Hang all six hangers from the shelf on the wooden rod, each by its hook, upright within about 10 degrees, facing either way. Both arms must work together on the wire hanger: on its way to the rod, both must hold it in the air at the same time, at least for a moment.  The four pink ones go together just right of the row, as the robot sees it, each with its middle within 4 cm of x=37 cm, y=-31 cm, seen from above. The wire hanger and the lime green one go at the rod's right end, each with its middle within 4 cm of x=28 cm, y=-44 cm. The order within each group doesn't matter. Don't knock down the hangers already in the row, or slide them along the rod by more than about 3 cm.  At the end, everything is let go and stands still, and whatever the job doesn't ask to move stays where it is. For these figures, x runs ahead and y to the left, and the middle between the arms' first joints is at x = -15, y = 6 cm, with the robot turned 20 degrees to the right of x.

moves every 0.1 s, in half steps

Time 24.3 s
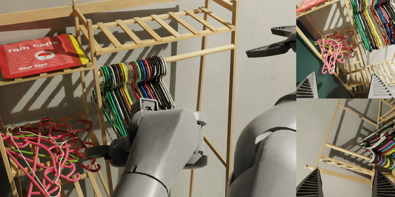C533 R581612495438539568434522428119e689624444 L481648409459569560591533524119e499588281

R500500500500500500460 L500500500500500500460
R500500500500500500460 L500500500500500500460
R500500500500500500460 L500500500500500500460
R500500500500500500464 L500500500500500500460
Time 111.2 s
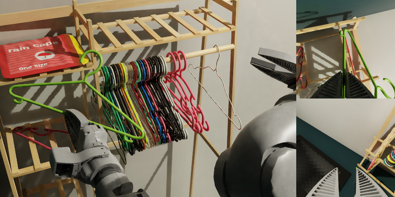C533 R568601455407471522488582557037e674629360 L456637441458496591526404508008e550657309

L590428590517528506492e448506503
L636404614521538506492e426508506
L679396621524548504492e411504508
L716402608524554504492e402500512
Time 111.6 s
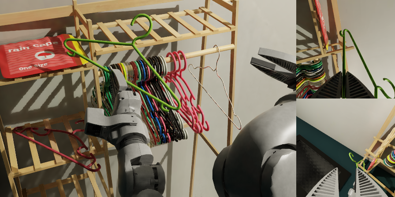C533 R568601455407471522488582557037e674629360 L488619464487480597526405484008e537658311

L734424586520556501492e399494513
L737450558513556497492e403488514
L724478529505552495492e410482514
L698502508502544494492e420480512
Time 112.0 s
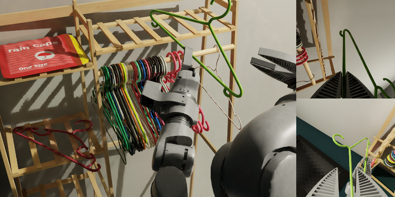C533 R568601455407471522488582557037e674629360 L531610474520472594513406469008e521656314

L661518494497536495492e433478510
L615522487495528497492e450482508
L567514489499516498492e470488505
L526506496e485494502
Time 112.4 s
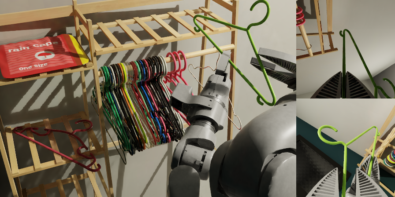C533 R568601455407471522488582557037e674629360 L556613471537472588502405469008e511653315

L502504501
hold
hold
hold
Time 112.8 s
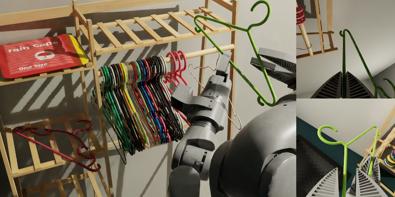C533 R568601455407471522488582557037e674629360 L557614471538471588502405469008e510653315

R500500500500500500463
R500500500500500500463
R500500500500500500484
R499502502500502500494
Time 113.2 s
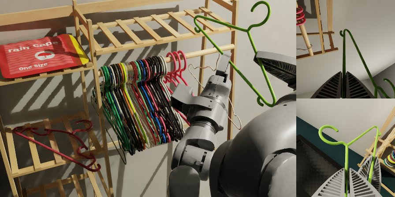C533 R568601455407470522488581557007e674629360 L557614471538472588502405469008e510653315

R499502502500502500494
R500500500500500500494
hold
hold
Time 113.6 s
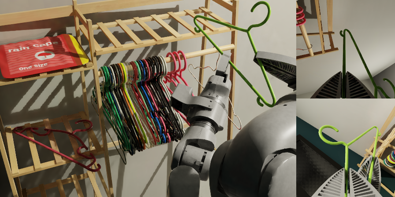C533 R568601455407471522488581557007e674628359 L556614471537472588502405469008e510653315

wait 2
L500498500500500500520
L500498500500500500520
L502500501500500500516
hold
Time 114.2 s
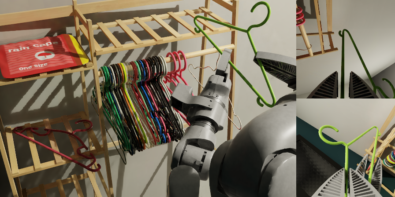C533 R568601455407471522488581557007e674628359 L556614471538472588503405468026e510653315

hold
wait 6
L494500500499500504500e496498499
L480500499500496516500e491492496
L462498494504494532500e484486490
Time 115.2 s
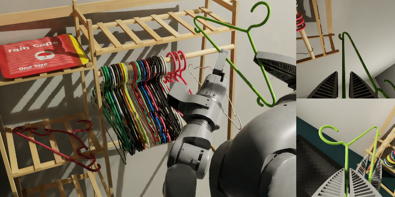C533 R568601455407471522488581557007e674628359 L554614472537474589507405469026e509652315

L448502493504492547500e479480486
L432510491502488556500e475476483
L414516488498484564500e474472479
L398522486493480566500e475470477
